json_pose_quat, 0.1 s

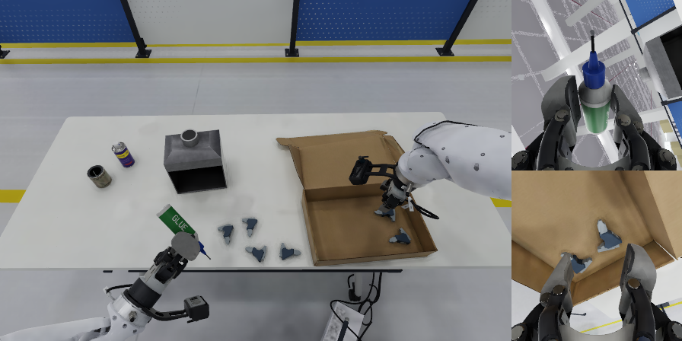R 527 -313 98, 8 2 -100, 87 -49 6, 55. L 371 178 214, 81 -57 12, 40 41 -82, 34. Camera 145 25 774, 58 2 -81, 1 -100 -2
{"right": {"position": [0.527, -0.313, 0.098], "rotation": [0.011, 0.861, 0.506, 0.042], "gripper": 0.055}, "left": {"position": [0.371, 0.178, 0.214], "rotation": [0.525, -0.117, 0.655, -0.531], "gripper": 0.034}}

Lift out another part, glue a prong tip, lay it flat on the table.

{"right": {"position": [0.528, -0.339, 0.086], "rotation": [0.007, 0.839, 0.543, 0.026], "gripper": 0.056}, "left": {"position": [0.371, 0.177, 0.214], "gripper": 0.000}}
